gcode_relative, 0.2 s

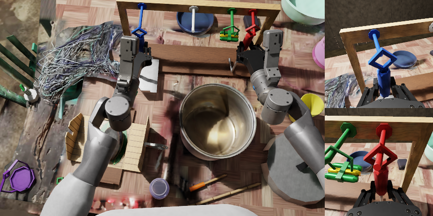R 610 -250 221, 94 8 -34, 8 -100 -1, 22. L 601 72 246, 95 -20 -24, -21 -98 1, 23. Camera 127 20 967, 35 -1 -94, -2 -100 0

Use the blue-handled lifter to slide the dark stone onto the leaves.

T1 G91 G1 X0.0 Y0.0 Z0.0 A0.0 B0.0 C0.0 S0.0
T2 G91 G1 X12.2 Y-0.5 Z-0.9 A0.1 B0.0 C0.0 S0.0
